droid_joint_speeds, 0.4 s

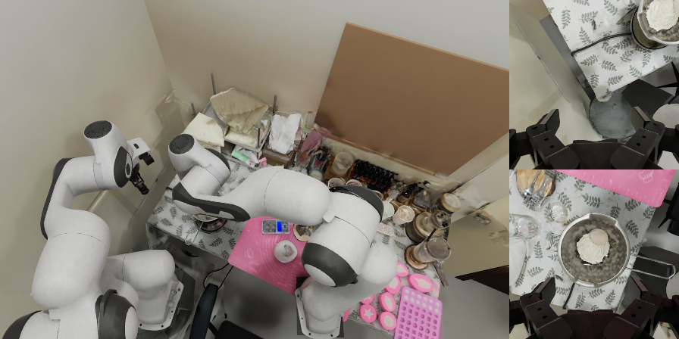R joints 35 4 23 -120 -2 124 107, 299 157 251, 0 0 -100, -100 6 0, 85. L joints 13 -43 -2 -158 -1 115 15, 310 371 282, 0 0 -100, -74 -68 0, 85. Camera -113 -44 1244, 46 1 -89, 5 -100 2

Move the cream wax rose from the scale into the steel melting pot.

done
